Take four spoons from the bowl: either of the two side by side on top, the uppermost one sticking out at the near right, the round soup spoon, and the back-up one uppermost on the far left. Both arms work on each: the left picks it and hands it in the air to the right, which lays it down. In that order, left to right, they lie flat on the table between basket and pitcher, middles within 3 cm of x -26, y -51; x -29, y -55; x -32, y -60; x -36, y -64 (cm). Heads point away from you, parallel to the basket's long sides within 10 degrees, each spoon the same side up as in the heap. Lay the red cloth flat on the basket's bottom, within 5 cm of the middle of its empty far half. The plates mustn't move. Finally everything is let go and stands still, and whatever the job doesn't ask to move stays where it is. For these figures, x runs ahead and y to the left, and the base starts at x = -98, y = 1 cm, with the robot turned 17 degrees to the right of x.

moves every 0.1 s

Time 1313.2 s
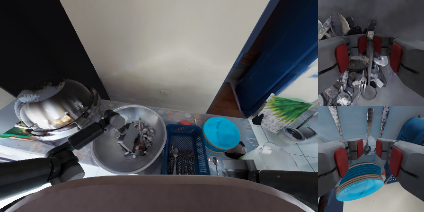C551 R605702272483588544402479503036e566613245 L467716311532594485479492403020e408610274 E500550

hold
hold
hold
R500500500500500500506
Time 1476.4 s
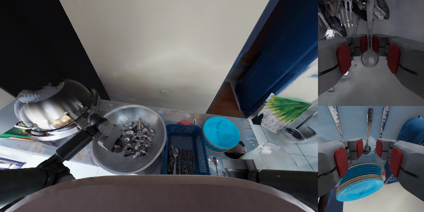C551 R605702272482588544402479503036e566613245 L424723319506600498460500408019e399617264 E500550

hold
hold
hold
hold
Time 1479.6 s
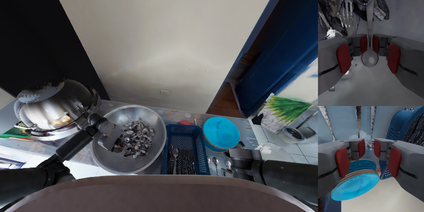C551 R600695275473586543405469503029e573613255 L424722319506600498460500408022e399617264 E500550

R496493505500500503505
R496493505500500503500e511494520
R493492506499499504500e514493523
R494491511500499505506
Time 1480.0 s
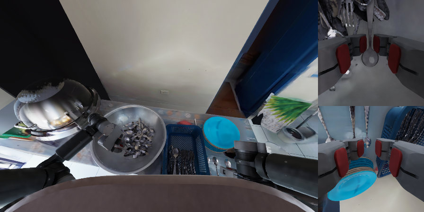C551 R598691278468585542407464503032e577611261 L424722319506600498460500408023e399617264 E500550

R494492509500499505500
R493491508500499505500
R492491508500499505505e511494515
R495495505500499503500e509493514
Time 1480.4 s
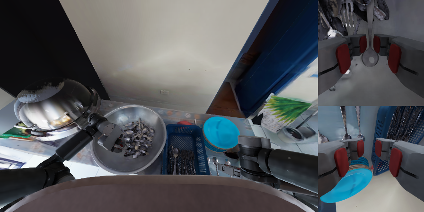C551 R595688280462583541410457501032e581610265 L424722319506600498460500408023e399617264 E500550

R495495508500499504500
R492495508500498506500
R491495509500497506500 L500500501500500500505
R491495509500498506500
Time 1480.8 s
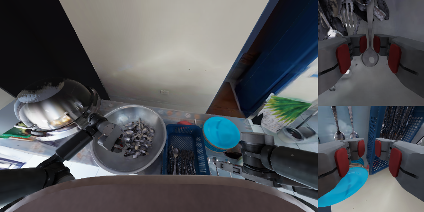C551 R591685284453579539414450499027e585609268 L424722319506600498460500408021e399617264 E500550

R491494509500498506500
R494496507500498504506e506495508
R493496507500498504500e506495509
R491495509500497506500
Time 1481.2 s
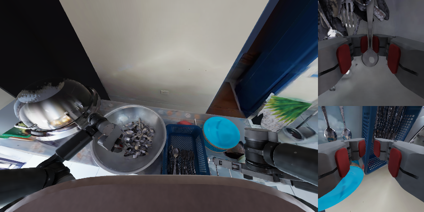C551 R587683287446575538418443496029e587607271 L424722319506600498460500408019e399617264 E500550

R491495509500497506506
R491496509500497506500
R490496509500497506500
R493496506500498505500
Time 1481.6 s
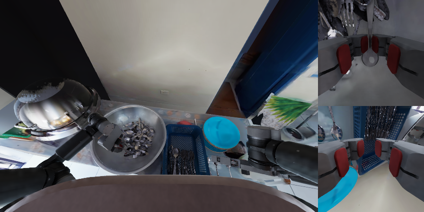C551 R583681291438570535423436493032e590606273 L424722319506600498460500408020e399617264 E500550

R493496506500498505500
R491496508500498505500
R490495509500497506500
R491495509500497506505
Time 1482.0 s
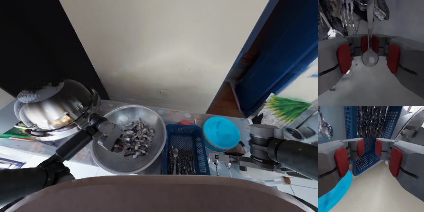C551 R579679294431565532429430490031e592605274 L424722319506600498460500408021e399617264 E500550

R491495509500498505500
R492496507500498504500
R492497505500498504506
R490496506500499504500
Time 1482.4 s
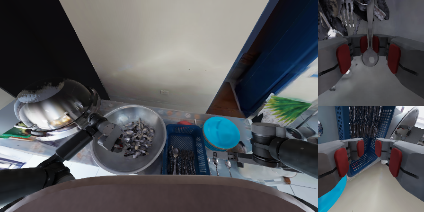C551 R576677297426560530434425489028e594604275 L424722319506600498460500408022e399617264 E500550

R489495507500499504500
R489495507500498503500
R488495507500498503500
R488495507500499504500
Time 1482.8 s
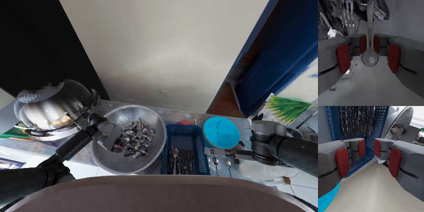C551 R571675300423556529438422487028e593603276 L424722319506600498460500408023e399617264 E500550

R492497504500499503500
R492497504500499502505
R489496505
R487495505500500502500 L500501499500500500505
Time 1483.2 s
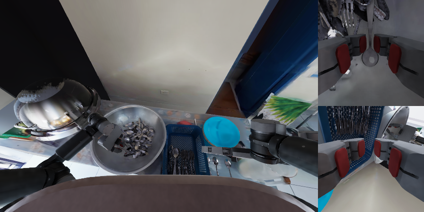C551 R568673301421554528441421487027e592602277 L424722319506600498460500408024e399617264 E500550

R487495505500500502505
R488496505
R488496505500499501500
R487495505500499502507
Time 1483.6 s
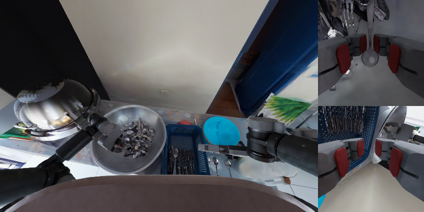C551 R563671303420553528442419487032e588600278 L424722319506600498460500408023e399617264 E500550

R491496503
R491497503
R488496504501500501500
R487495505
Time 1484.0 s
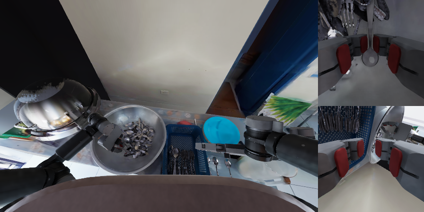C551 R557669305418551527444418486029e584598279 L424722319506600498460500408019e399617264 E500550

R487496505500500502500
R487495505 L500500500500500500505
R487495504
R488495504500500501500
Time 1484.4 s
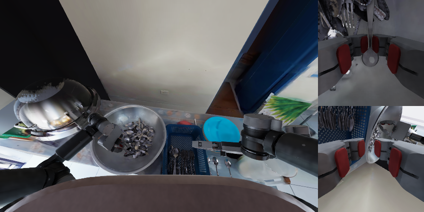C551 R553667307418550527445418486028e581597279 L424722319506600498460500408019e399617264 E500550

R489496504
R490497503500500501505
R491497503
R492497503500499501500e498493504
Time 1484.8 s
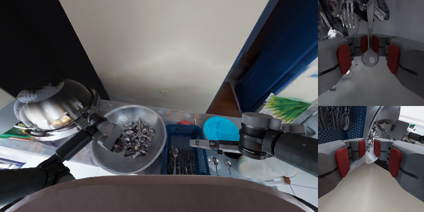C551 R548666308417549527447417486028e578595279 L424722319506600498460500408021e399617264 E500550

R492497503501499501505e498493504
R493497503
R494498502
R494498502500500501500
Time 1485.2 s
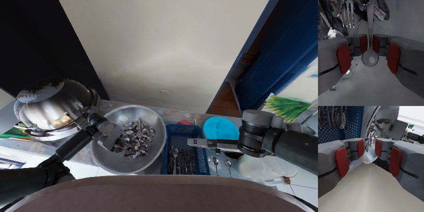C551 R546665309416548527447416485032e576592280 L424722319506600498460500408022e399617264 E500550

R494498502
R495499502
R496499502
R496499501500500501506
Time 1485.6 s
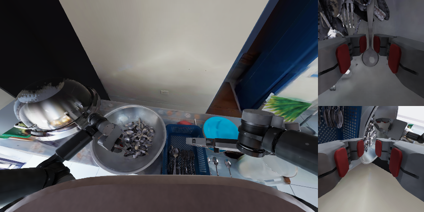C551 R544664310416547527448416485033e575592280 L424722319506600498460500408023e399617264 E500550

R496499501
R497499501
R497499501500500500506e500494504
R498499501e501494504
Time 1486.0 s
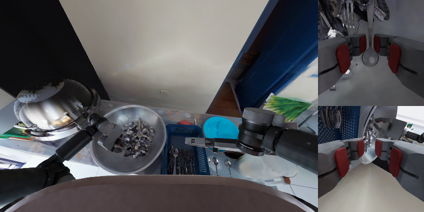C551 R542664310416547527449416485032e575590281 L424722319506600498460500408024e399617264 E500550

R498499502
R498499501500500500505
R498499501
R497500501
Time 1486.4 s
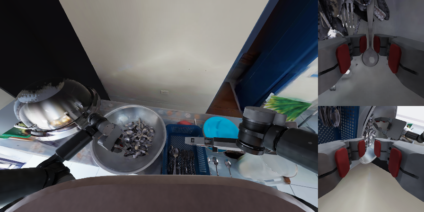C551 R541663311416546527449416485028e574589281 L424722319506600498460500408021e399617264 E500550

R497500501
R498499500500500501505
R498499500
R498500501e502494504
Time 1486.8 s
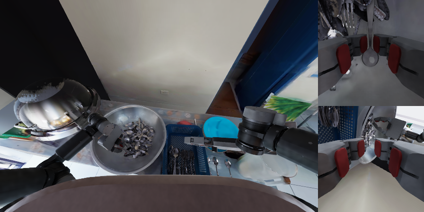C551 R541663311415546527449415485031e574589281 L424722319506600498460500408020e399617264 E500550

R498500501e501493505
R499499502
hold
R499500500500500500506
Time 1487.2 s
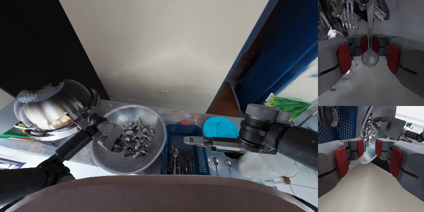C551 R540662311415546527449415485032e574587282 L424722319506600498460500408020e399617264 E500550

hold
hold
R500500500500500500506
hold
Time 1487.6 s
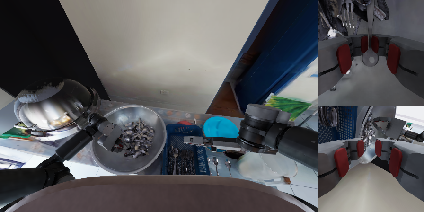C551 R540662311415546527449415485029e574587282 L424722319506600498460500408021e399617264 E500550

L500500500500500500505
R500501500500500500505
hold
L500501500500500500505
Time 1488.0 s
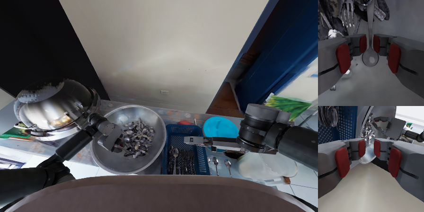C551 R540662311415546527449415485028e574587282 L424722319506600498460500408023e399617264 E500550

hold
hold
hold
hold
